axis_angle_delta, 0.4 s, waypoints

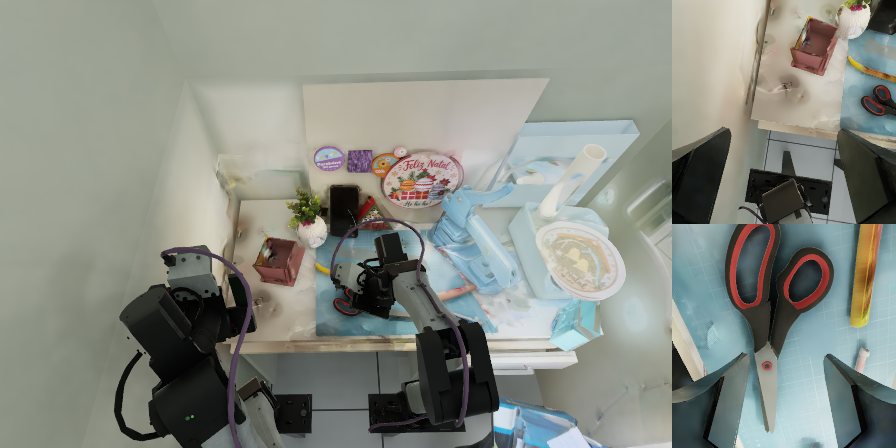R 257 -86 44, 16 42 -89, 98 -20 8, 60. L 141 204 352, 82 12 -56, 15 -99 0, 87. Camera -84 -14 985, 51 2 -86, -1 -100 -2

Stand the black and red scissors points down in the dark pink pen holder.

right position: -1.4 -0.1 -2.9; rotation: -0.16 0.99 -0.01 7.2; gripper: 6.0
left position: 0.0 0.0 0.0; rotation: 0.51 0.32 0.80 0.1
